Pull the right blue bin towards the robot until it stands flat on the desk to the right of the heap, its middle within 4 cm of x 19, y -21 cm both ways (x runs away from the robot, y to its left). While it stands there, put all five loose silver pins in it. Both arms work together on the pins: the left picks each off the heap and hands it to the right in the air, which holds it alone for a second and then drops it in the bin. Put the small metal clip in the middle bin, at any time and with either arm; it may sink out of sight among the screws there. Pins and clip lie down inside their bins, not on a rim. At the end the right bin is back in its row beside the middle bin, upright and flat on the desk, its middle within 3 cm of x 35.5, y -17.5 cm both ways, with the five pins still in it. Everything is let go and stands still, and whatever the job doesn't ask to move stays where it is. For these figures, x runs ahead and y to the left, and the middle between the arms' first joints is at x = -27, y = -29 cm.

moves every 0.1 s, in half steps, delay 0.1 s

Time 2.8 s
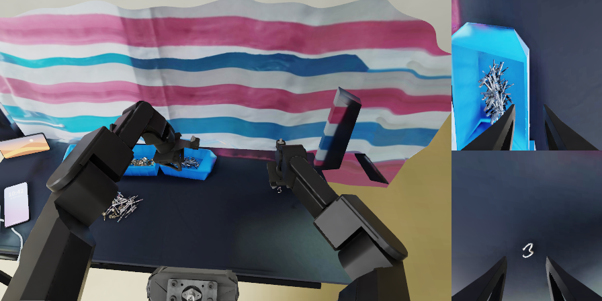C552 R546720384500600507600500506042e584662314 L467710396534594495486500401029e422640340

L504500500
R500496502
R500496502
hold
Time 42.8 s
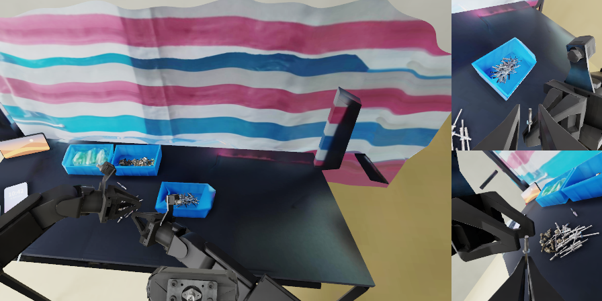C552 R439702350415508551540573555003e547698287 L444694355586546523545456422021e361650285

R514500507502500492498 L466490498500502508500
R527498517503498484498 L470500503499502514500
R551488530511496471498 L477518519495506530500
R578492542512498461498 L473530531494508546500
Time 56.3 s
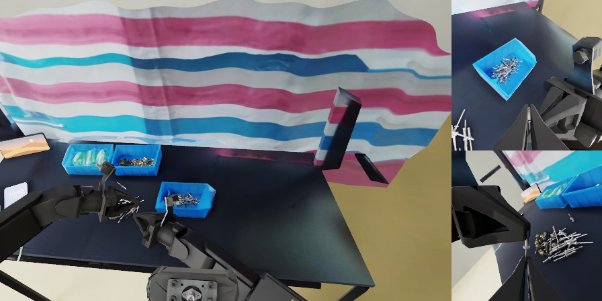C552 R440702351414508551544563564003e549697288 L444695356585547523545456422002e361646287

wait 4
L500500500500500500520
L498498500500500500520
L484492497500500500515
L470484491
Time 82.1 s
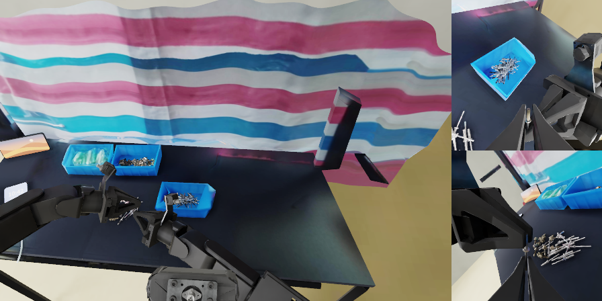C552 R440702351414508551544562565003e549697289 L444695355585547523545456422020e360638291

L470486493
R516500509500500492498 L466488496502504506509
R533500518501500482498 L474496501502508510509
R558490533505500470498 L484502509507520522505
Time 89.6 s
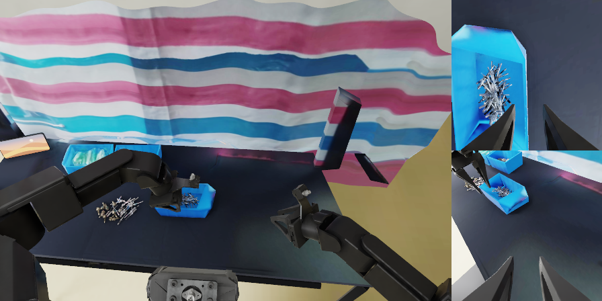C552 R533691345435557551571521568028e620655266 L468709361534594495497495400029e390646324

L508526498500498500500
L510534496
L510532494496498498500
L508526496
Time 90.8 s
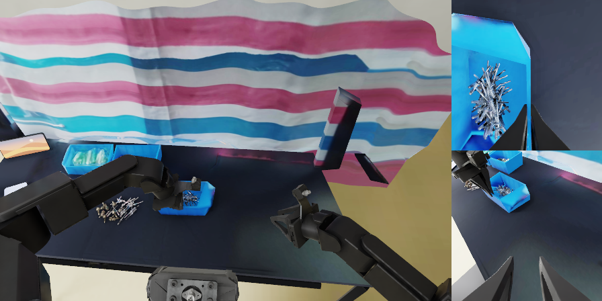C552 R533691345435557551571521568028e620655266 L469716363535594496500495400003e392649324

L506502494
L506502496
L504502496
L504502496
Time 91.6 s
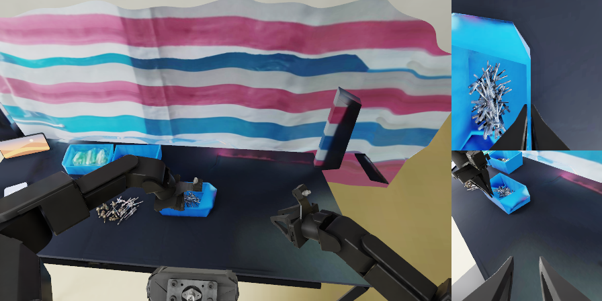C552 R533691345435557551571521568028e620655266 L470716361535593493498493400003e394649325

L492478572
L492478586506496502497
L486484591504496502497
L480486589
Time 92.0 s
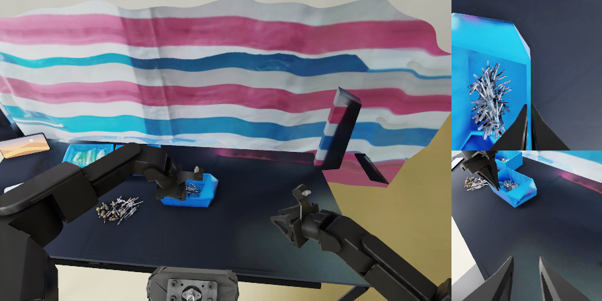C552 R533691345435557551571521568028e620655266 L471714372536593492496493400003e400646330

L472488591504492504497
L470486592504492504497
L472488581504494502497
L476488577502494502497
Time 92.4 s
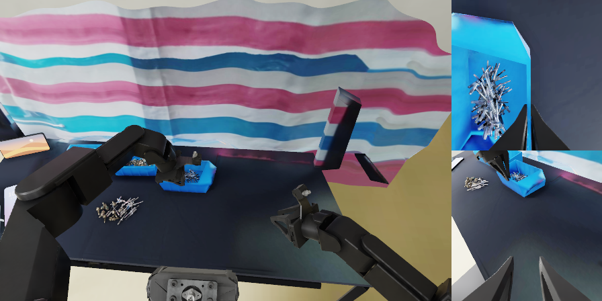C552 R533691345435557551571521568028e620655266 L469715386536593493496494400003e410642335

L477492559502494504497
L480494551504490504497
L482494535502494502497
L481498529
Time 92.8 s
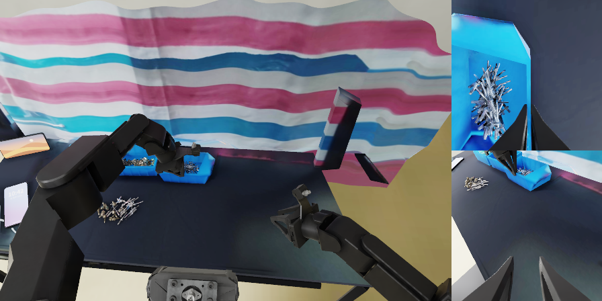C552 R533691345435557551571521568028e620655266 L468715392536593493496494400003e419638339

L481498523502496504497
L481498517502496504497
L479494515502496504497
L481494513502496504497
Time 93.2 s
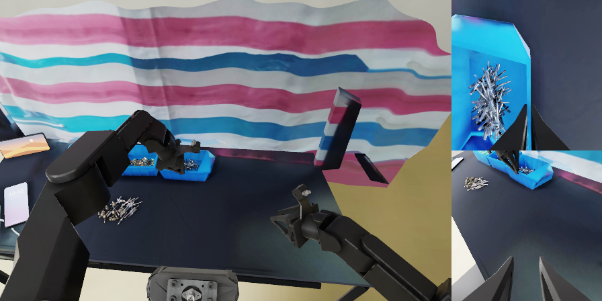C552 R533691345435557551571521568028e620655266 L468716394537593493497494400003e423637341

L483494513502496504517
L483494513502496504517
L484496509502498502514
L494492506
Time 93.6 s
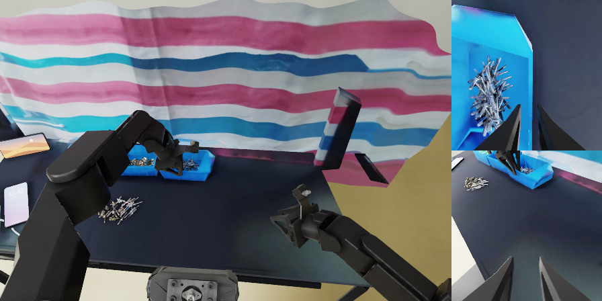C552 R533691345435557551571521568028e620655266 L466716395535593494498494400019e423637341

L498492504
L498494504
hold
hold
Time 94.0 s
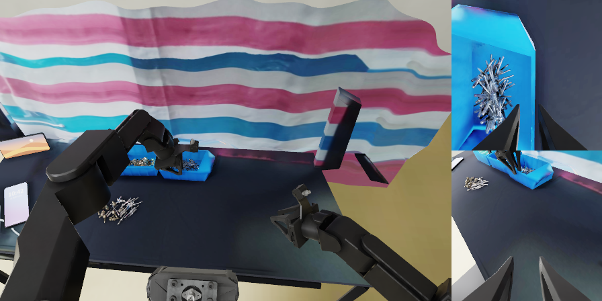C552 R533691345435557551571521568028e620655266 L466716395535593494498495400019e423636341

hold
L498484500
L502470500
L504450498502500498521
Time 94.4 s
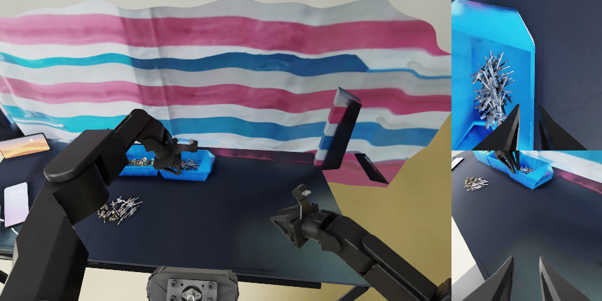C552 R533691345435557551571521568028e620655266 L464714395533594494499494400019e420636340

L506438494502500496521
L502438468506502496512
L499442446508502496500
L501456430508508494500
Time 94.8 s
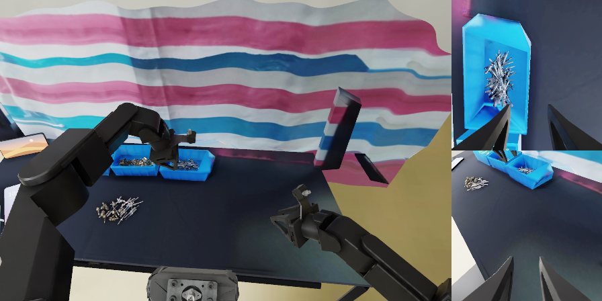C552 R533691345435557551571521568028e620655266 L462700392533595499502498400039e408635336

L505472432504508496500
L516474453504508496500
L517478471504506496500
L509492486
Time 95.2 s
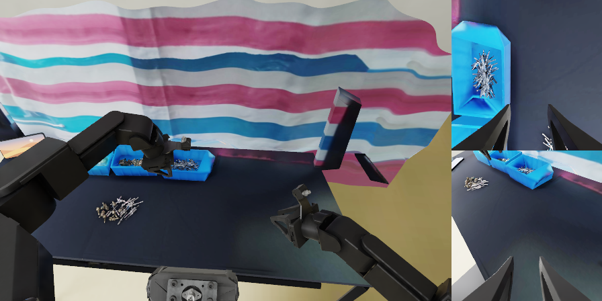C552 R533691345435557551571521568028e620655266 L462696382533594500498501400039e396635331

L504498494
L504502498
L504502498
L504502498
L504502498
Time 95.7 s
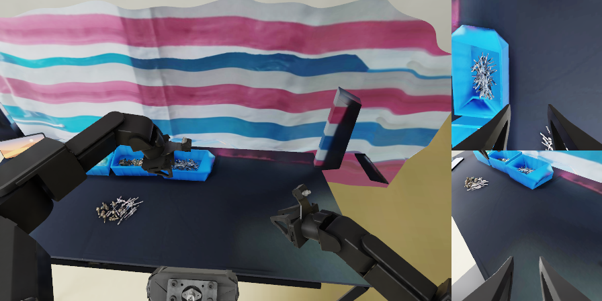C552 R533691345435557551571521568028e620655266 L462695382533594500498501400039e395635331

L504502498
hold
hold
hold
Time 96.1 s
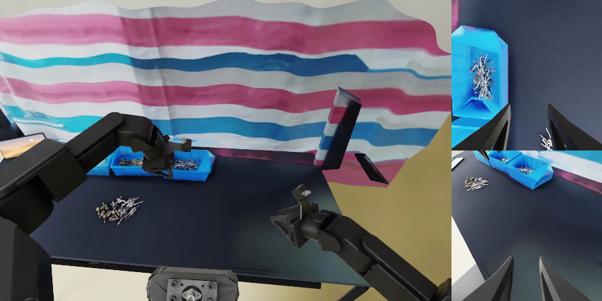C552 R533691345435557551571521568028e620655266 L463696382534594500498501400039e395636330

hold
hold
hold
hold
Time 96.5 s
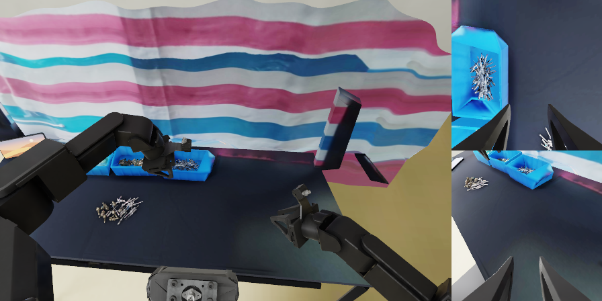C552 R533691345435557551571521568028e620655266 L463696382534594500498501400039e395636330

hold
hold
hold
hold
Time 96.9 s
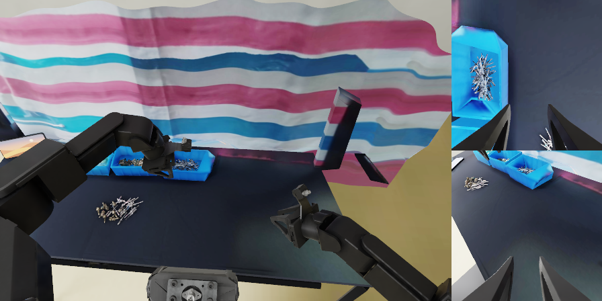C552 R533691345435557551571521568028e620655266 L463696382534594500498501400039e395636330

hold
hold
hold
hold
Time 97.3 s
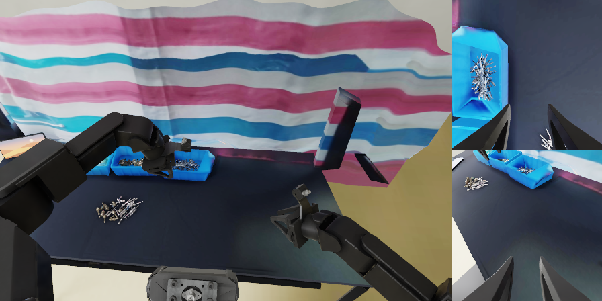C552 R533691345435557551571521568028e620655266 L463696382534594500498501400039e395636330

done
